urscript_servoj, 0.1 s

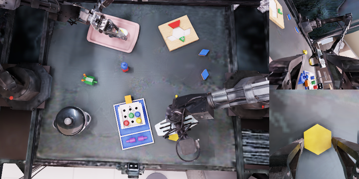R joints 12 14 30 37 54 -120, -171 -159 18, -48 -16 -86, -32 95 0, 52. L joints 54 30 29 -100 83 78, 191 58 124, -42 -91 1, -30 15 94, 37. Camera -104 4 708, 15 1 -99, 4 -100 0
servoj([0.2146, 0.2493, 0.5164, 0.6489, 0.9499, -2.0996]) # right
rq_move(62) # right
servoj([0.9457, 0.5234, 0.4995, -1.7529, 1.4527, 1.3699]) # left
rq_move(118) # left

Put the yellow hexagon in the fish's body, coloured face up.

servoj([0.2112, 0.2417, 0.5143, 0.6446, 0.9557, -2.0942]) # right
rq_move(93) # right
rq_move(115) # left
